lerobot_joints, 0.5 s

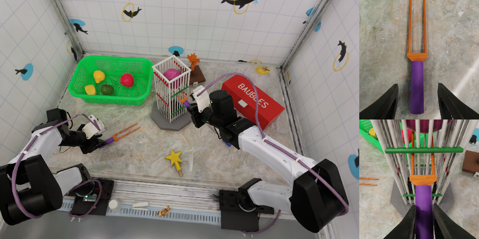R joints 35 69 41 -3 -9 -4, 295 -69 184, 61 60 -51, 70 -71 0, 18. L joints 25 60 25 -44 35 72, 189 286 53, 39 -46 -80, -76 -65 0, 41. Camera -156 -47 829, 52 2 -85, 8 -100 2
{"right_j1.pos": 35.3, "right_j2.pos": 69.3, "right_j3.pos": 40.7, "right_j4.pos": -2.8, "right_j5.pos": -9.0, "right_j6.pos": -4.2, "right_grip.pos": 18, "left_j1.pos": 24.7, "left_j2.pos": 60.5, "left_j3.pos": 24.7, "left_j4.pos": -43.7, "left_j5.pos": 35.0, "left_j6.pos": 71.7, "left_grip.pos": 43}

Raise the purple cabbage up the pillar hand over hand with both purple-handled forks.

{"right_j1.pos": 35.3, "right_j2.pos": 69.3, "right_j3.pos": 40.7, "right_j4.pos": -2.8, "right_j5.pos": -9.0, "right_j6.pos": -4.2, "right_grip.pos": 0, "left_j1.pos": 21.5, "left_j2.pos": 63.8, "left_j3.pos": 19.7, "left_j4.pos": -31.3, "left_j5.pos": 33.6, "left_j6.pos": 67.0, "left_grip.pos": 42}
